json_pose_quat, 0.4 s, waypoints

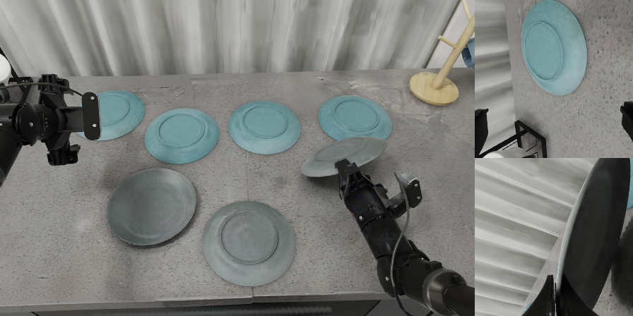R 416 -225 112, 98 16 -10, -2 -40 -91, 3. L 521 308 151, 73 4 -68, -68 -4 -73, 98. Camera 13 -5 657, 62 -2 -78, -3 -100 0
{"right": {"position": [0.416, -0.225, 0.112], "rotation": [0.414, -0.649, 0.356, -0.530], "gripper": 0.003}, "left": {"position": [0.521, 0.308, 0.151], "rotation": [0.293, -0.665, 0.630, -0.274], "gripper": 0.098}}

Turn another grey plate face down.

{"right": {"position": [0.415, -0.221, 0.122], "rotation": [0.519, -0.563, 0.479, -0.429], "gripper": 0.000}}
